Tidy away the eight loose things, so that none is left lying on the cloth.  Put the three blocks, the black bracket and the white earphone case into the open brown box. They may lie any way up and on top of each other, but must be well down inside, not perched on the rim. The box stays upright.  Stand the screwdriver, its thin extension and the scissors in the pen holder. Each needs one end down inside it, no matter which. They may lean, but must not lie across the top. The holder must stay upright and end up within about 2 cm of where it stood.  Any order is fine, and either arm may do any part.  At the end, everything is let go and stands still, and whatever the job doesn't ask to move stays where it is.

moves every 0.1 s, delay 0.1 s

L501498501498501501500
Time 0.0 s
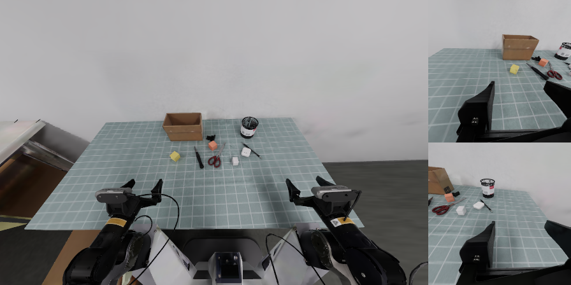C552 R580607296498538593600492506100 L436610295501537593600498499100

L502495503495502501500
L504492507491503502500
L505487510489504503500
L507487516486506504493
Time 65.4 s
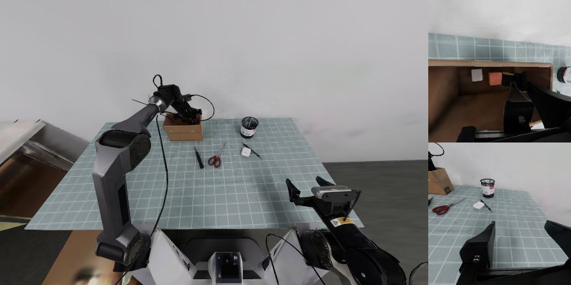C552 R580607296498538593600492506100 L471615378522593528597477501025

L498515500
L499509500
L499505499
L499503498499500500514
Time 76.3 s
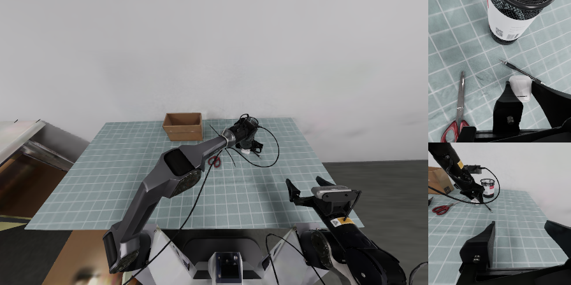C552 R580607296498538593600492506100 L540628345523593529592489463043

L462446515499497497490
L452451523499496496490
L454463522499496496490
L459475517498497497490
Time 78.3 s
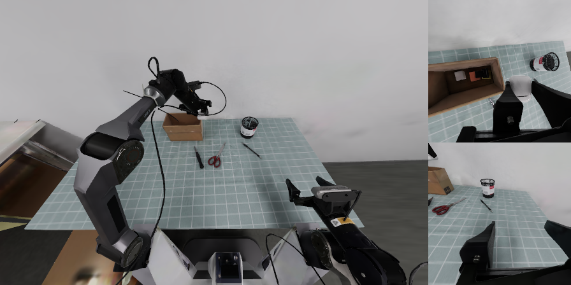C552 R580607296498538593600492506100 L485594370531588536595474482043

L483502505
L484502505499499498490
L490501504
L494503503
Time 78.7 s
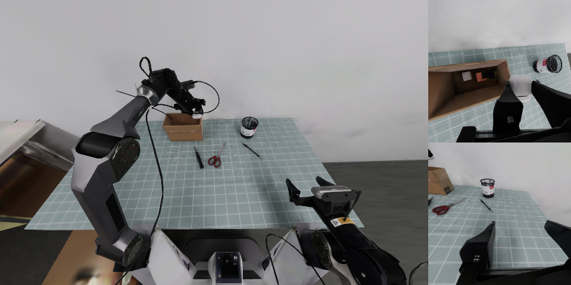C552 R580607296498538593600492506100 L478594372531588536595473484043

L496505503498500499490
L497506503
L496507503
L496506503
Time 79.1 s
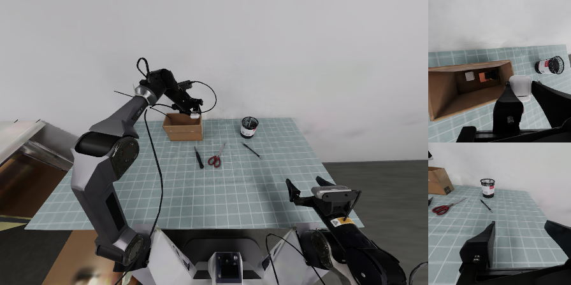C552 R580607296498538593600492506100 L476595373531588536595473485043

L496505504499500499490
L498505503
L500503502
L502502501
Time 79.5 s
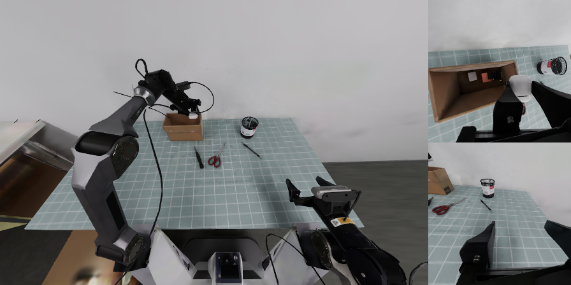C552 R580607296498538593600492506100 L474596374531588536595472486043

L503502501
L503502501
L503502501
L503502501
L503502501
L503502501
L503502501
L503501501
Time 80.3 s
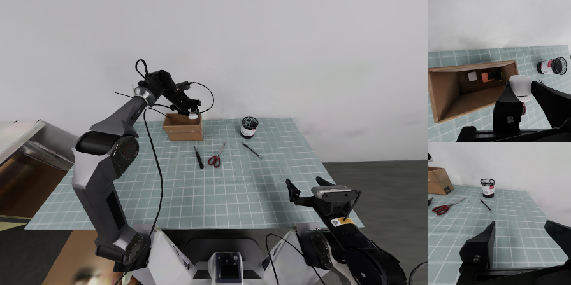C552 R580607296498538593600492506100 L474597374531588535595472486043

L502499501
hold
hold
hold
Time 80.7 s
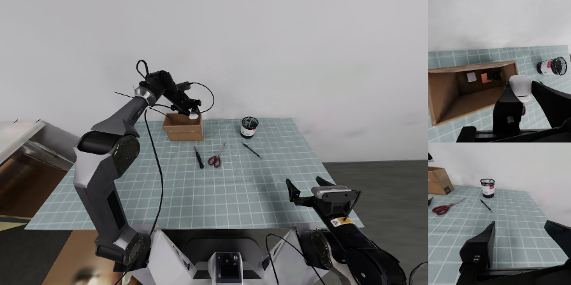C552 R580607296498538593600492506100 L474597375532588535595472485043

hold
L492502500499499502490
L484505501498497503490
L479518505497496504490
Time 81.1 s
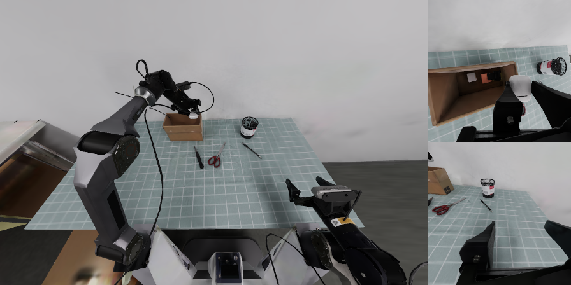C552 R580607296498538593600492506100 L474597375532588535595472486043

L477530508496496504490
L480537508497497504490
L483540508497497503490
L486537507499498503490
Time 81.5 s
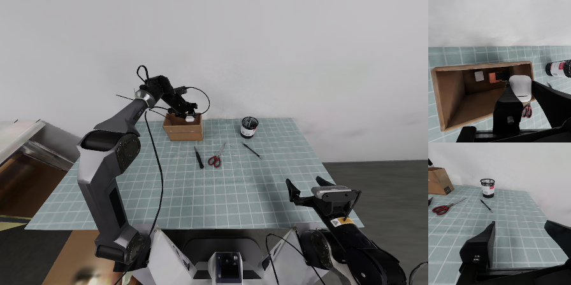C552 R580607296498538593600492506100 L468605377528590533596474490043

L487534507499498503490
L488530506
L489527506
L490524505500498502490
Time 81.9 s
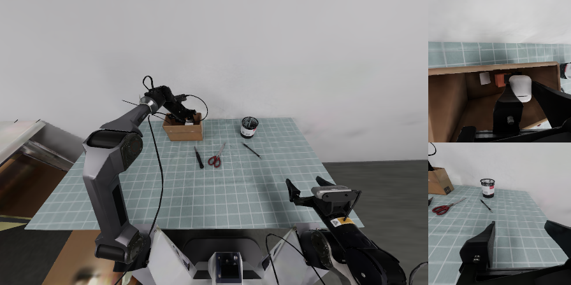C552 R580607296498538593600492506100 L464615378526591532597475492043

L491522504
L493519503
L493517502
L495512501
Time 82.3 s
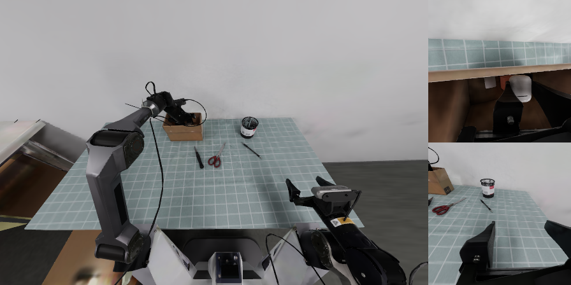C552 R580607296498538593600492506100 L462621380525592532597476494043

L497507501
L499504500500499500514
L499503500500499500512
L499503500500499500510
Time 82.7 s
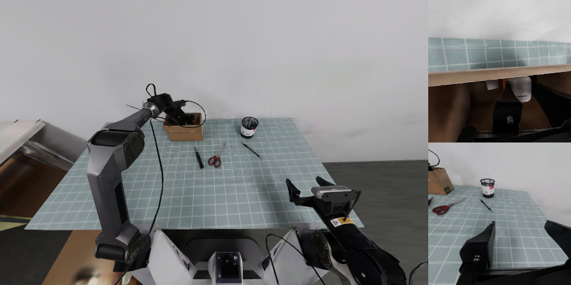C552 R580607296498538593600492506100 L461623380524592532597477494049

L499503500
L499503500
L499503500
L500495498
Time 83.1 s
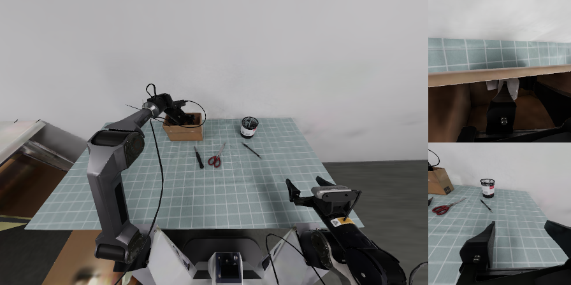C552 R580607296498538593600492506100 L461623380524591532597477494054

L502488495499498501500
L504474491499497502500
L505461487499496502500
L509448481500496503500
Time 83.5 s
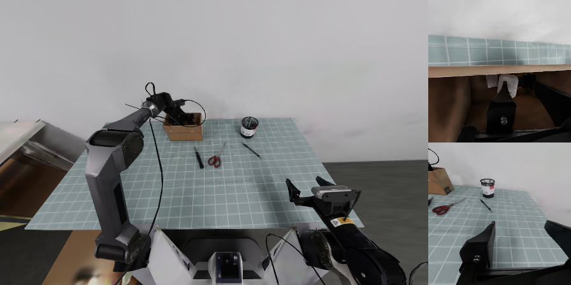C552 R580607296498538593600492506100 L461618379522592532597477498054

L511443475500495503500
L514448464498494504500
L515455456497492505500
L515478453495491505500
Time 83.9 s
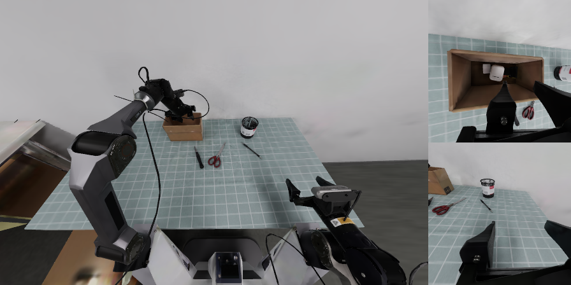C552 R580607296498538593600492506100 L465603371519592534598479503054

L514499453494491505500
L513512455493491506500
L509511468495494505500
L509511473497494504496
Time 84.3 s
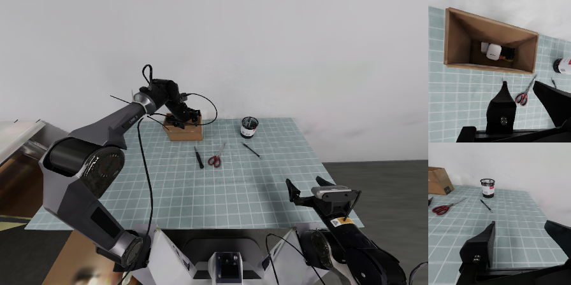C552 R580607296498538593600492506100 L471602356511595528598485514054

L509515472498494504500
L511519468497493505500
L509515475498495504500
L508515475498495504500
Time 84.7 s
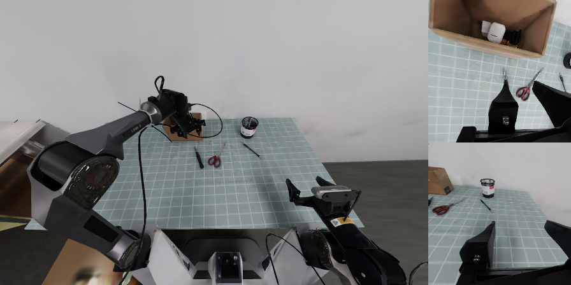C552 R580607296498538593600492506100 L474608347505597523597490522051

L509517473498495504500
L510521469498494504500
L507514477499495503500
L506512481499496503500
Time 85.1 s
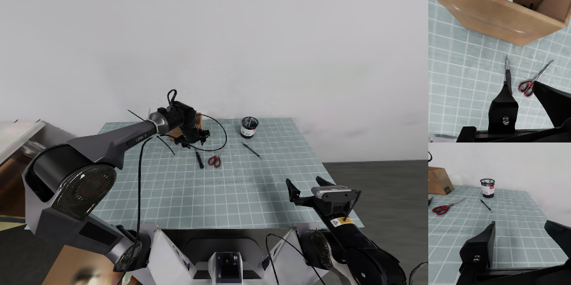C552 R580607296498538593600492506100 L477615337500598519596494528051

L505511483500497503500
L505511482500497503500
L505510483500497503500
L503505489
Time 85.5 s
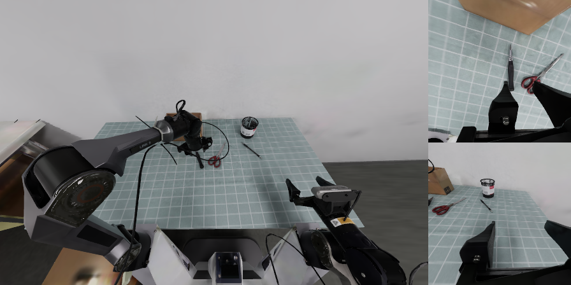C552 R580607296498538593600492506100 L479619331497598517595497532051

L502504491
L501503492501499502500
L501503492
L501503493500499502500
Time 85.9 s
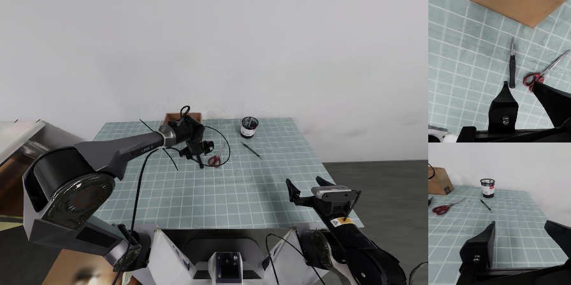C552 R580607296498538593600492506100 L480622328495599517594499535051

L501503493
L501503493
L501504493500500502500
L500501496
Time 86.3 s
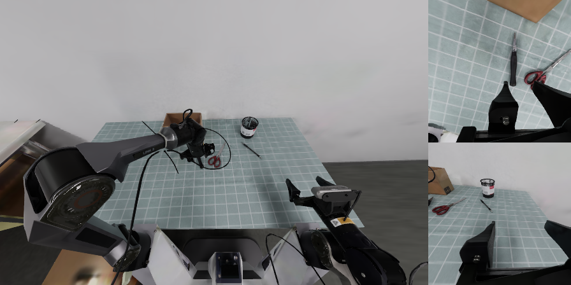C552 R580607296498538593600492506100 L481623326495599516593499536051

L500499498
hold
hold
L498499499
L498499499
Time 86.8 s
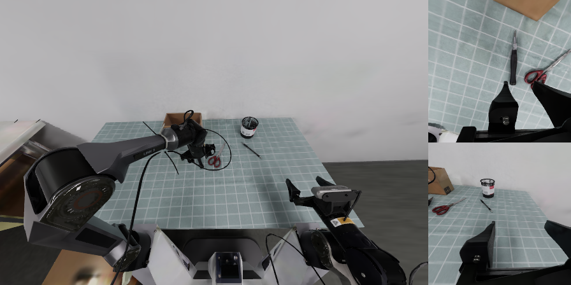C552 R580607296498538593600492506100 L482623326494599516593499537051

L498500499
L499500499
L499500499
L498500498
L498500499
L499500499
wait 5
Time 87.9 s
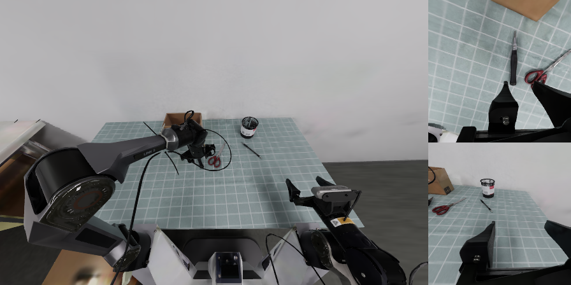C552 R580607296498538593600492506100 L481623326494599516593500536051

hold
hold
hold
hold
L498509501500500501487
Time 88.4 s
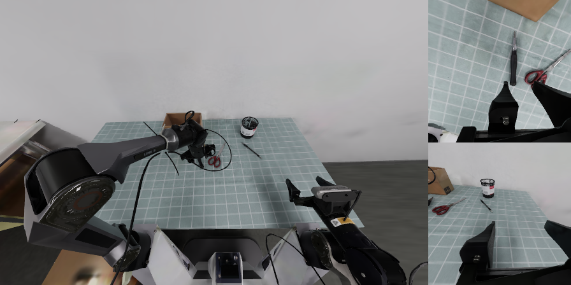C552 R580607296498538593600492506100 L481623326493598517593500536051

L498518502500500500487
L498524504500500500493
L499525506
L498522507
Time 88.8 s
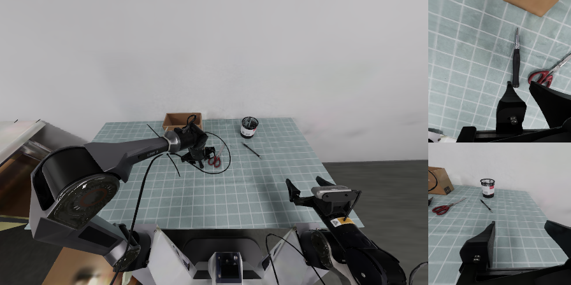C552 R580607296498538593600492506100 L481629325493598516594501535038

L498515506
L498513505
L498512505
L498512505
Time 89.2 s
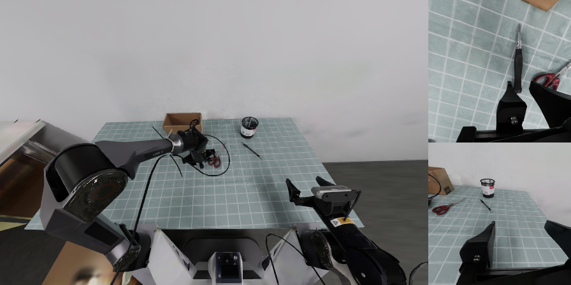C552 R580607296498538593600492506100 L481632326493598516594501535038

L498512505
L498512504
L498512504
L498509504
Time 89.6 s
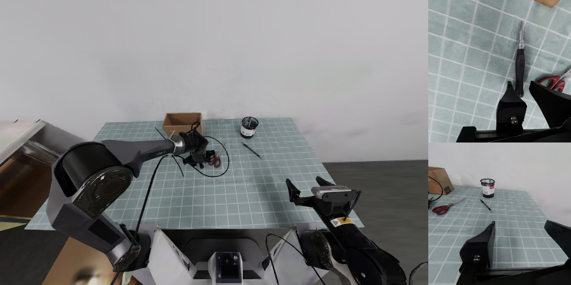C552 R580607296498538593600492506100 L481636327493598516594501535038

L498506504
L498504503
L498504503500499500493
L498504502500499500493
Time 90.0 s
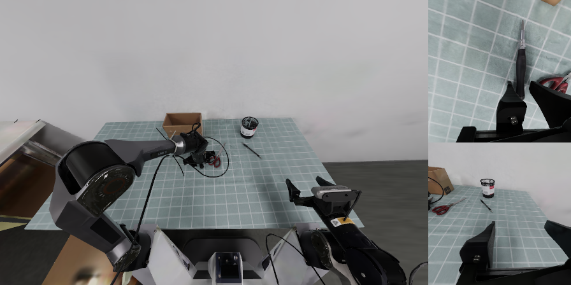C552 R580607296498538593600492506100 L481637327493598516594501535036

L498503502
L498503503
L499503503
L499503502
L499503503500499500468
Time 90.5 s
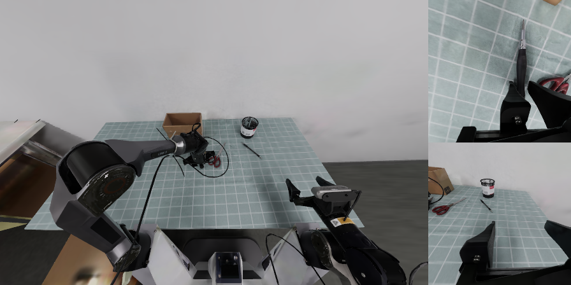C552 R580607296498538593600492506100 L481637327493598516594501535031

L498503503500499500468
L498502503500499500482
L498503503500500500483
L499503503500500499483
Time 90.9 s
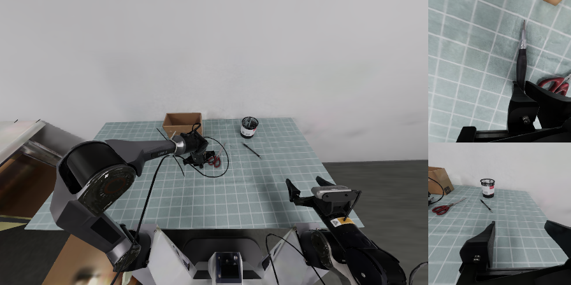C552 R580607296498538593600492506100 L481637327493598516594501535018

L499503502
L499502503
L499502503
L499503503
L499503503
L499503503
L499502502
L499502502
L499502502
L499502502
L499502501
L499502501
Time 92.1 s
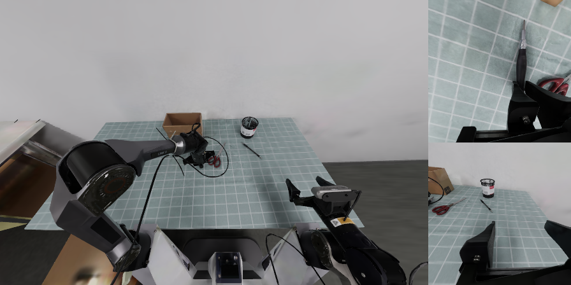C552 R580607296498538593600492506100 L481637327493598517594501535018

L499502501
L499502501
L499502501
L499502501
L499502501
L499493501
L499484500
L500469499
L502454498
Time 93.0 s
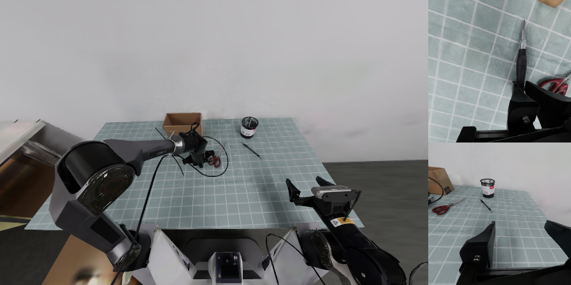C552 R580607296498538593600492506100 L480636327493598516594501535018

L513442501500495494490
L523439504498491489490
L533445507496488484490
L538452508495487481490
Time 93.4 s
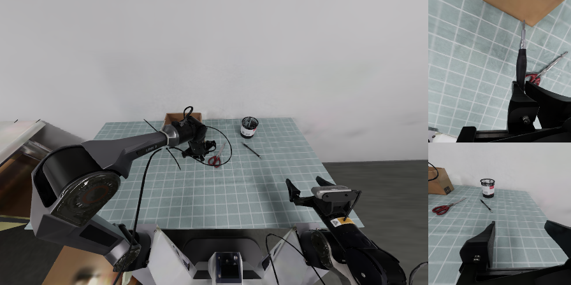C552 R580607296498538593600492506100 L486618330501599515590492542018

L539459509494486480490
L540465509493485480490
L541468510493485480490
L541468510493486480490
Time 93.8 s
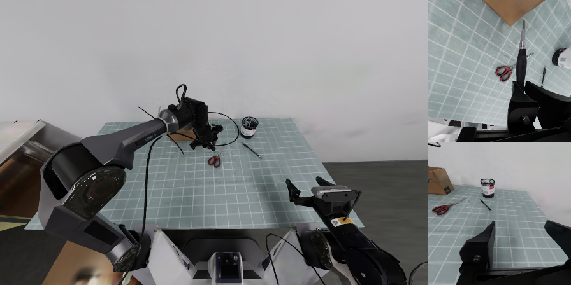C552 R580607296498538593600492506100 L499607335521597512579475557018

L541468511493486479490
L541468511493486479490
L542468512492486479490
L542468512492486479490
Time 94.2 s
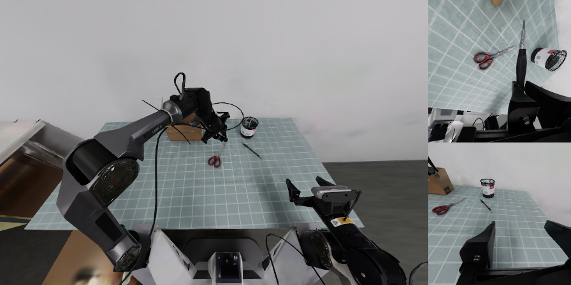C552 R580607296498538593600492506100 L510600339538592511564465569018

L542468512492487479490
L542467512493487479490
L542466514493487478490
L542465516494486478490
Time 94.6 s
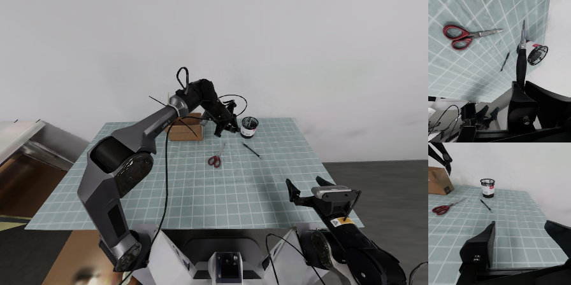C552 R580607296498538593600492506100 L523592345555582512543460581018

L542464517494486477490
L542464517494486477490
L543464515494487477490
L543465513494488477490
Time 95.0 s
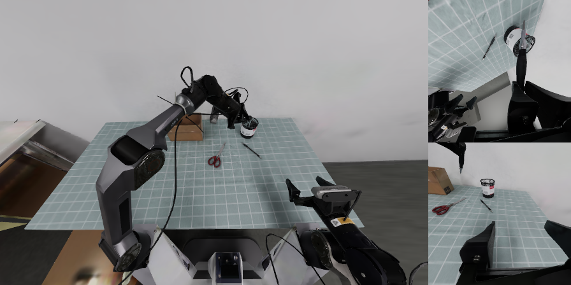C552 R580607296498538593600492506100 L534585353570569518519458589018

L532472506496492483490
L531472507496492483490
L534470509496491481490
L537469512495490479490
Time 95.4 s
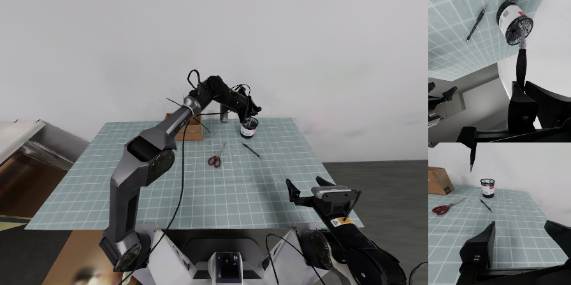C552 R580607296498538593600492506100 L545578359580555525497462593018

L536471511495491479490
L527476506496494484490
L523480504497495486490
L520483503497495487490
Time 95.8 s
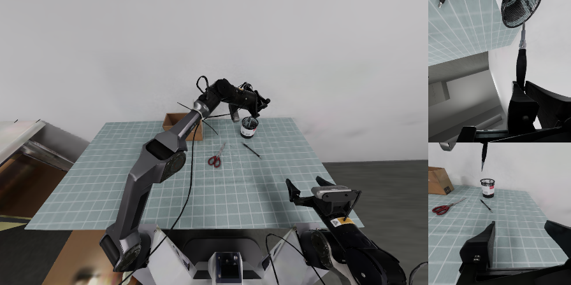C552 R580607296498538593600492506100 L553575365585543531483468593018

L519484503498496488490
L515484499499498490490
L512486498500499492490
L510488497500500493490
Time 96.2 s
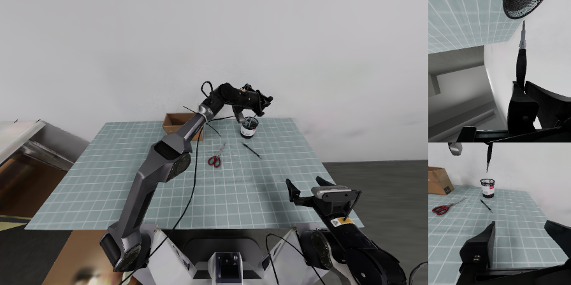C552 R580607296498538593600492506100 L556575368586537534474473593018

L510491498500500494490
L510493498500501495490
L509492498501501495490
L508489497501501495490
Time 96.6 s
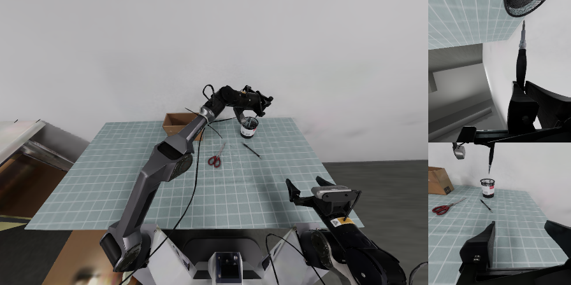C552 R580607296498538593600492506100 L558577370587534535472475593018

L507487496501501496490
L506486495501501496490
L505485493501501497490
L504486493
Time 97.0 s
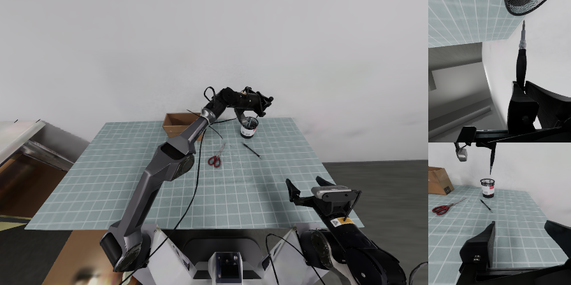C552 R580607296498538593600492506100 L559578371588533535471476593018

L504486493
L504486493
L504486493
L504486493
L504486493
L504487494
L503487494
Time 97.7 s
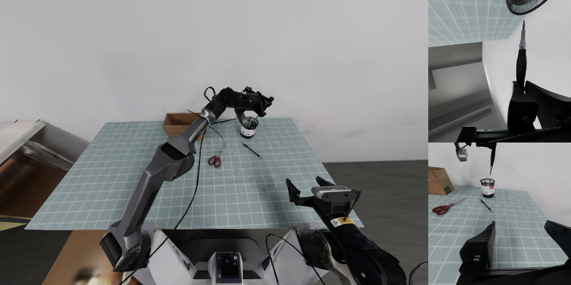C552 R580607296498538593600492506100 L559577370588532535471477593018

L502489495
L502491495
L502492495
L503492495
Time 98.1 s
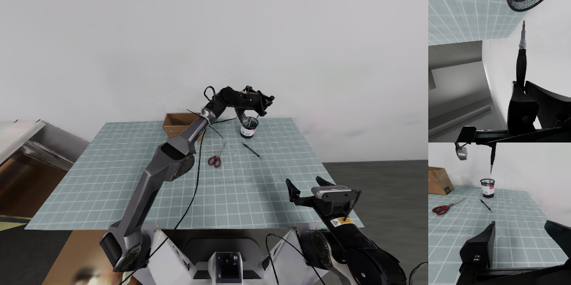C552 R580607296498538593600492506100 L559576370588532535471477593018

L502493496
L503493495
L502501497
L500509499
L498520502
L495528505
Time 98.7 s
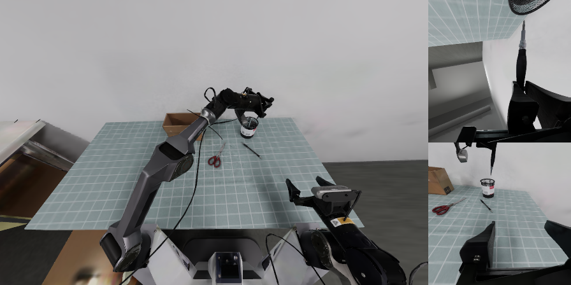C552 R580607296498538593600492506100 L559579370588532534472477593018

L492531508
L490532510
L490528510
L491525508
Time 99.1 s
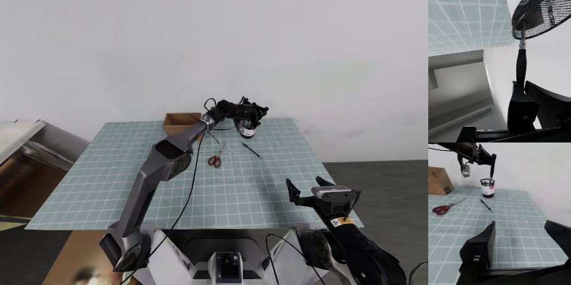C552 R580607296498538593600492506100 L558592371589532534472478593018

L493524507
L495525506
L496523504
L496521503
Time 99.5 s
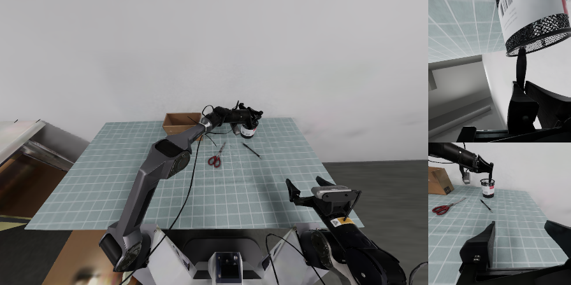C552 R580607296498538593600492506100 L555600374589530535471476593018

L497517503
L497514503
L498509501
L499505500
